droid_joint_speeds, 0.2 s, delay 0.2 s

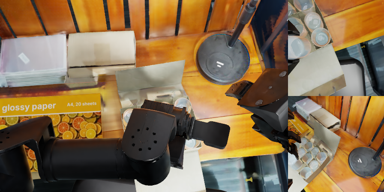R joints 31 -144 -1 -151 161 -18 5, 328 -175 318, 37 38 -84, -54 -65 -53, 94. L joints -38 16 -85 -111 -32 75 -75, 288 -53 133, -5 -20 -98, -97 26 0, 40. Camera 153 24 974, 29 0 -96, 0 -100 0

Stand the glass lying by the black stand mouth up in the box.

[0.00, 0.00, 0.00, 0.00, 0.00, 0.00, 0.00, 0.10, 0.06, 0.02, -0.03, -0.08, -0.03, 0.05, 0.09, 0.74]
